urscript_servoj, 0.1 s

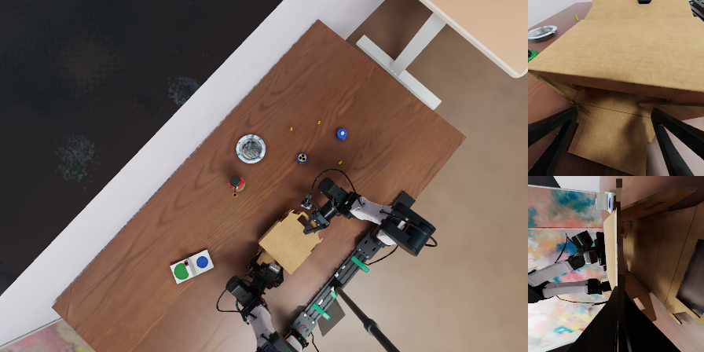R joints 4 91 23 8 -72 31, 225 -78 95, 10 96 -28, -2 -28 -96, 3. L joints -5 97 27 4 55 68, 247 96 36, 16 -83 -53, -99 -15 -7, 94. Camera 358 -5 1345, 10 -9 -99, -75 -66 -1
servoj([0.0738, 1.5917, 0.4018, 0.1416, -1.2581, 0.5368]) # right
rq_move(247) # right
servoj([-0.0859, 1.6982, 0.4651, 0.0655, 0.9647, 1.1784]) # left
rq_move(3) # left

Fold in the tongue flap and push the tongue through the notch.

servoj([0.0624, 1.6030, 0.4158, 0.1191, -1.2589, 0.5217]) # right
rq_move(255) # right
servoj([-0.0282, 1.6035, 0.3063, 0.2591, 0.8862, 0.8841]) # left
rq_move(2) # left
